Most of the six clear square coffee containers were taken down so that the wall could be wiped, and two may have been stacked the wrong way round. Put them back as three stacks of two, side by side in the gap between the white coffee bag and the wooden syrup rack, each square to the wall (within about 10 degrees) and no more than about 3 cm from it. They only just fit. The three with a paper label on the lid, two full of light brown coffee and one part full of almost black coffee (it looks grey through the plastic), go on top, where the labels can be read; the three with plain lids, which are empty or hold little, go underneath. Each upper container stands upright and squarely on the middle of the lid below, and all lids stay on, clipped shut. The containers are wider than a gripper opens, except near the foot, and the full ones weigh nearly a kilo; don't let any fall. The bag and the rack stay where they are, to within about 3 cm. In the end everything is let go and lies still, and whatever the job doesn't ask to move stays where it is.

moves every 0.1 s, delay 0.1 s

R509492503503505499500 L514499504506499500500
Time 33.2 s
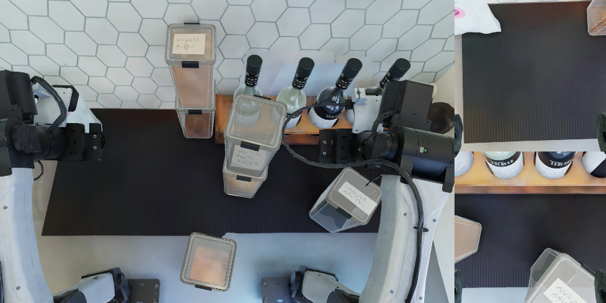C566 R573642318502590545600497502098 L434643315503588547600497498098

R518484507507510499500 L528497508513499500500
R525477509510513498500 L540497506517501500500
R528471511512514498500 L540490504520500499500
R528470511512514498500 L538488504521500498500
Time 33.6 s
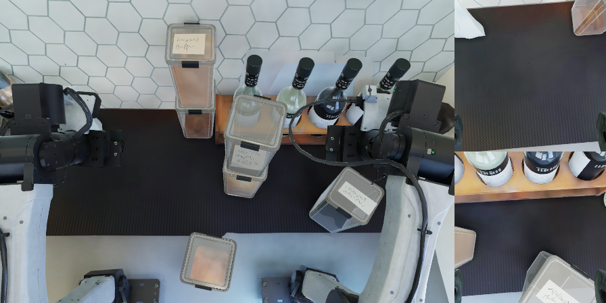C566 R577639319506587548600496495098 L445646315506586551600497492098

R520477509509511499500 L524489507517498498500
R521478508509511499500 L524493506516498498500
R523476508509512498500 L528494505516499498500
R528471509511514498500 L537496501517502497500
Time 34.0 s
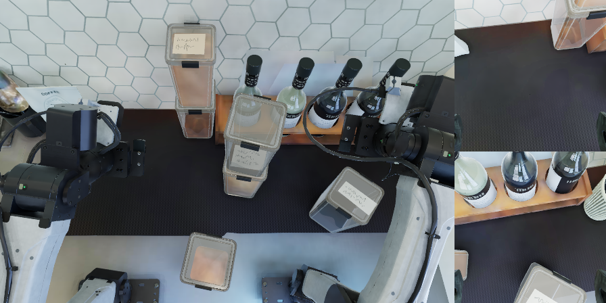C566 R584633321513583554598495483098 L456647313510578561599498488098

R530468509512514497500 L538494499519503496500
R531469508513515498500 L536493500520501495500
R529470508512514498500 L534492501519501494500
R527472507512513498500 L534491501519500493500
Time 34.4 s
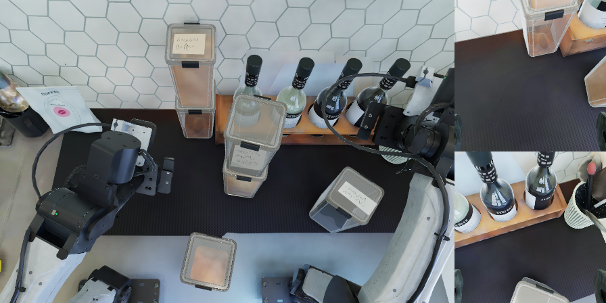C566 R593625323523577559595495469098 L470651310518570569597498477098

R526472507511512498500 L534491501520500492500
R525474506511512498500 L535491499519501492500
R522476505510510498500 L535490498519500491500
R519479505508508498500 L536488498519500490500
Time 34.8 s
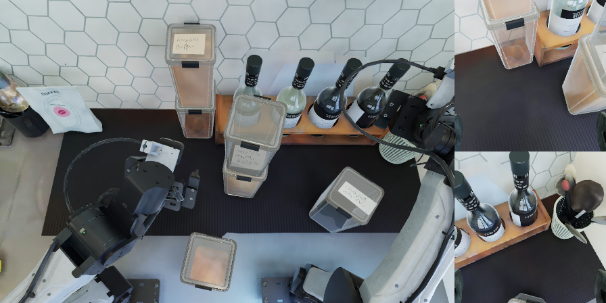C566 R600619324531572563591497459098 L483654306526561575595499468098

R518480504508508498500 L537488497519500489500
R514483503506506498500 L537488497518499489500
R509487502505504498500 L537488497517499488500
R505489502504503499500 L539490497516499488500
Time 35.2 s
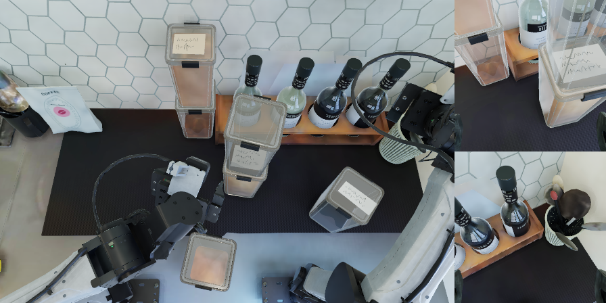C566 R604616324535569564589497454098 L496657302535549580592500460098

R504491501504502499500 L527490500513498490500
R504491501504502499500 L525491500511498491500
R504491501503502499500 L524491501510499491500
R503492501503502499500 L525496500509500493500
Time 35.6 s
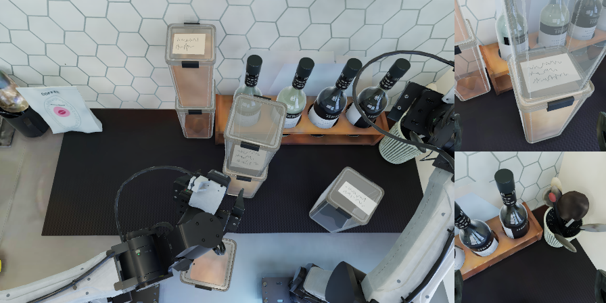C566 R604616324536568564588498453098 L507658300540539583590499457098

R502494501 L523499499507501495500
R502498500 L516495500506500495500
R501500500 L510494504505499496500
L506497507504498498500
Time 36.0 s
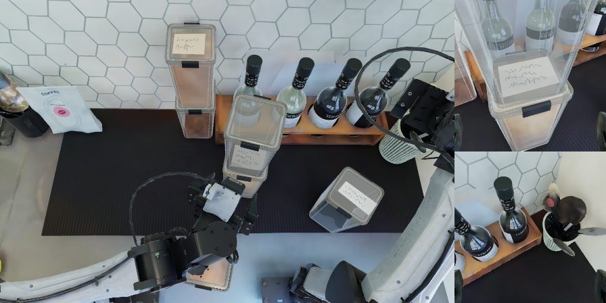C566 R605614325538566565587498451098 L514661299543535583589499455098

L505501508503498499500
L504503508502498500500
L503503508502498500500
L502502509502498500500
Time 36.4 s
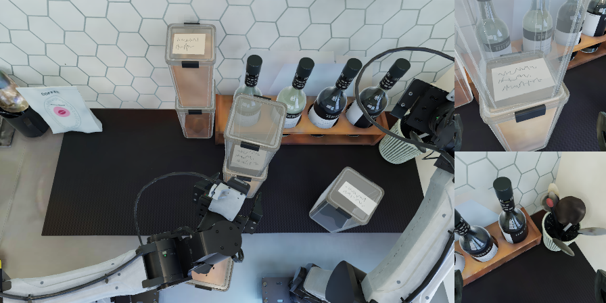C566 R605614325538566565587498451098 L516662300543534584589500455098

L502502508501498501500
L502501507
L502499505
L501496504
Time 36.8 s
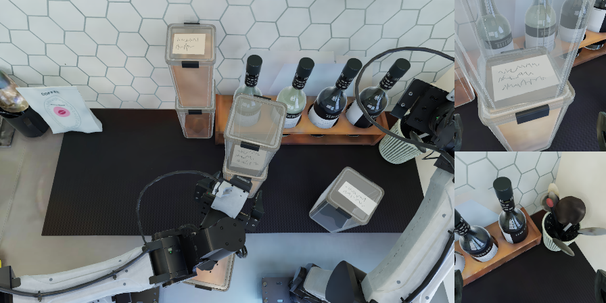C566 R605614325538566565587498451098 L516665301541536584590502456098

L501494503
L501494503
L501494503502500498500
L501494503
L501494502
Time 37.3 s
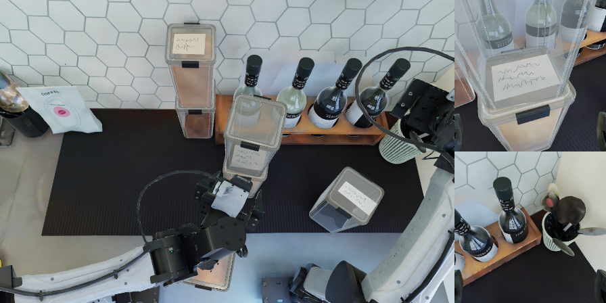C566 R605614325538566565587498451098 L516665302541535584590502456098

L501496501
L500498501
hold
hold
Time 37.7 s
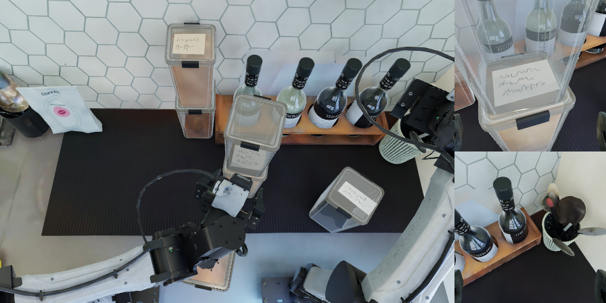C566 R605614325538566565587498451098 L517663302541534585590501456098

hold
hold
L503500507500501499500
L506500514500502498500
L506502520500501499500
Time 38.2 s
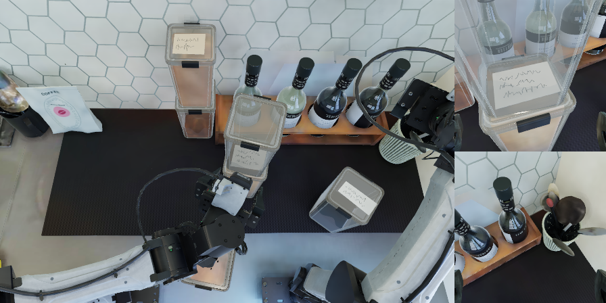C566 R605614325538566565587498451098 L517663304541533585590501456098

L508504521500500500500
L509503515500499500500
L510498510500497499500
L511493507501493498500
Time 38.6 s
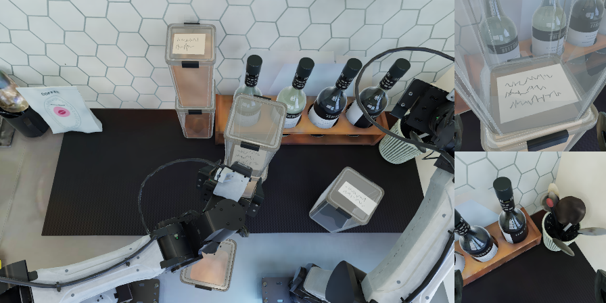C566 R605614325538566565587498451098 L517667309539535585591502458098

L510490507502488497500
L507492509501486498500
L504495510501486499500
L498496511500488500500
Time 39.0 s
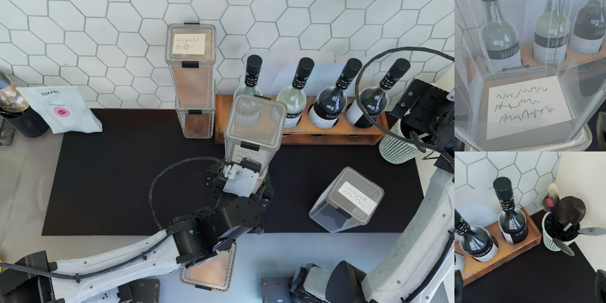C566 R605614325538566565587498451098 L521666312533534588594501465098

L496497511500492500500
L495498507500494500500
L497498505500496500500
L498498503500497500500
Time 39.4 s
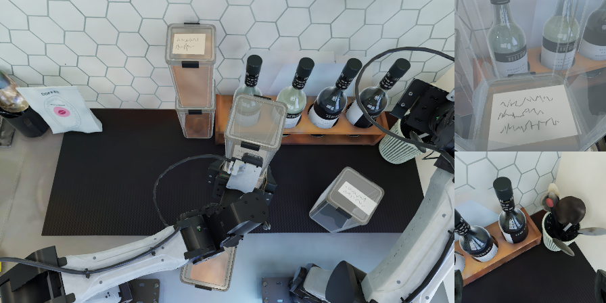C566 R605614325538566565587498451098 L521665314528534590595501470098

L499498503
L499498503500497500471
L499498502500497500471
L499499502500497500479
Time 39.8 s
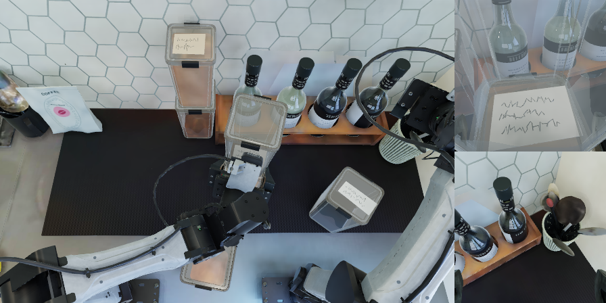C566 R605614325538566565587498451098 L521665314527534590596501471092

L498499501500498500479
L498499501501499500479
L497491500500499502490
L496483499499499504490
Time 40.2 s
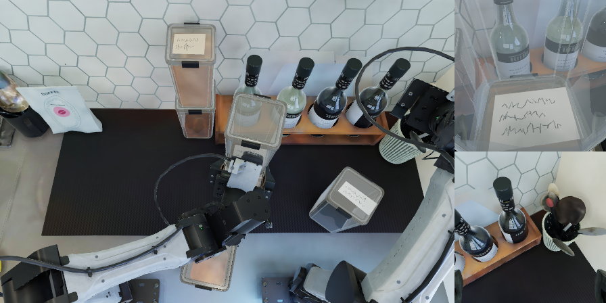C566 R605614325538566565587498451098 L521665314526534590596501472091

L497471500500499501490
L500460500502499497490
L500465501503499495490
L499473500503500495490
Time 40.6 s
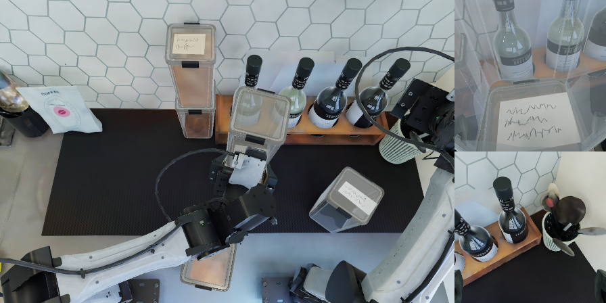C566 R605614325538566565587498451098 L521660315524537590596505472091

L497482499503500495490
L497484499503500495490
L498482500503500494490
L498482500504500494490
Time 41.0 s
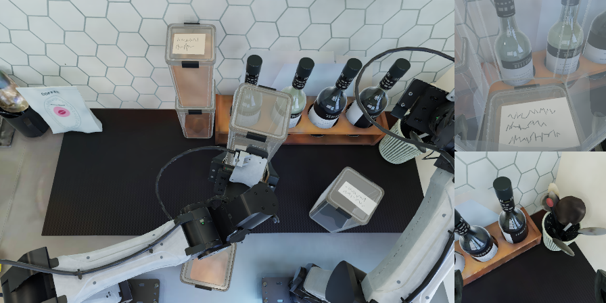C566 R605614325538566565587498451098 L521658315524537590596505472091

L499483500503500494490
L500486500503500495490
L501492501502500497490
L501496501
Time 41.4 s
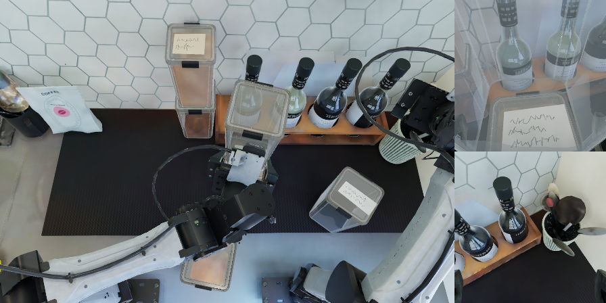C566 R605614325538566565587498451098 L521655314525535590596501473091

hold
hold
hold
hold
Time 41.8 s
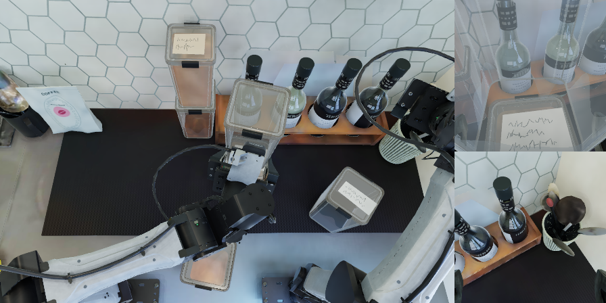C566 R605614325538566565587498451098 L521654314526534591596500472091

hold
L486497501500499501490
L471493502499499502490
L471494501
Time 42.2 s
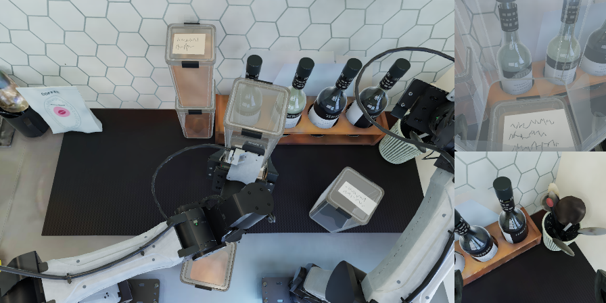C566 R605614325538566565587498451098 L519653315525533591596501474091

L467502500498500503490
L468514499497501504490
L463522500496501505490
L461523500496500504490
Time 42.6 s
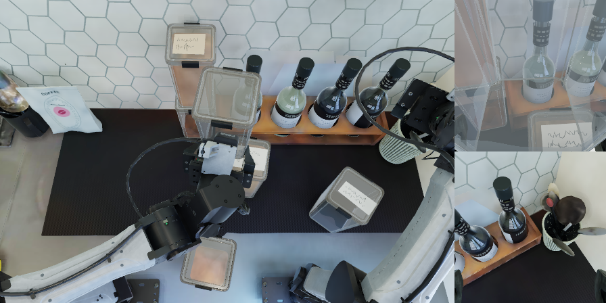C566 R605614325538566565587498451098 L506648317521530593598499479091

L463520499497500502490
L465522499497500502490
L467525499497501502490
L469526500497501501490
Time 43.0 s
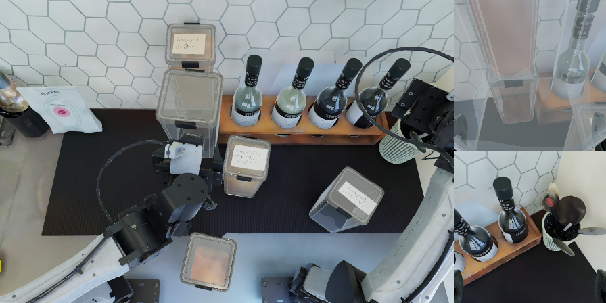C566 R605614325538566565587498451098 L491652318514530594599500485091

L471525500498501501490
L472524501499501500490
L473524502500501499490
L475523503500501498490
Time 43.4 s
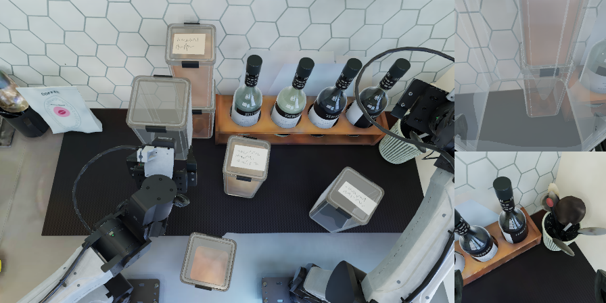C566 R605614325538566565587498451098 L476658319507530595600500492091

L476522506502500498490
L477521509503500497490
L479519511503501497490
L482518517503501497490
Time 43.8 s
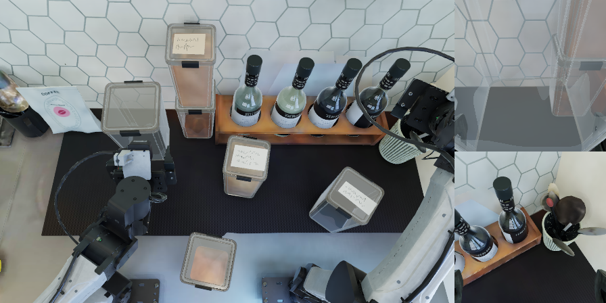C566 R605614325538566565587498451098 L463665320499529596600499501091

L486516523504502498490
L488517527504502498490
L493522531502504499490
L497521534502505499490
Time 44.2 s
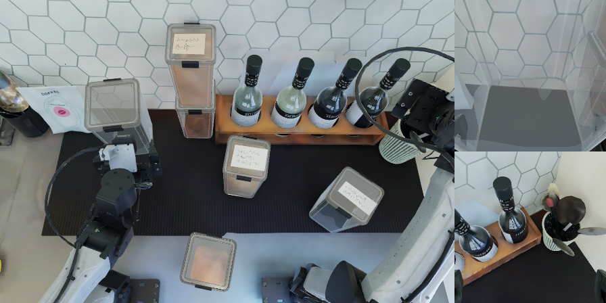C566 R605614325538566565587498451098 L453671327491528596600499509091

L503516530503506499490
L508516531504507499490
L509516533505507499490
L509514530505506498490
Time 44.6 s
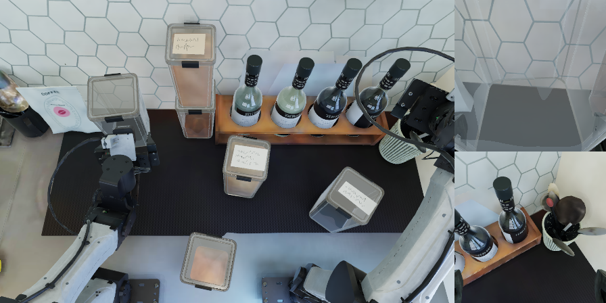C566 R605614325538566565587498451098 L450679336490531595599501511091

L510516529505507498490
L513512531507507498490
L513509530507507498490
L515514527506508498490
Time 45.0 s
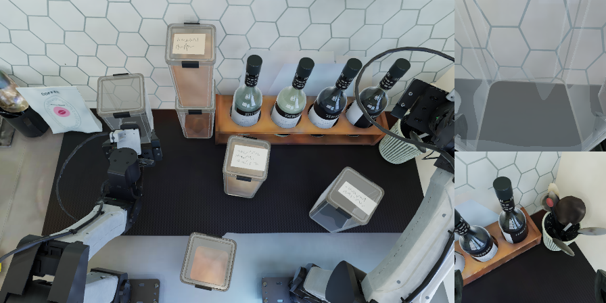C566 R605614325538566565587498451098 L450690344491533594600502509091

L516513523506508498490
L517514521506508497490
L515509515505507498490
L515506511504507498490
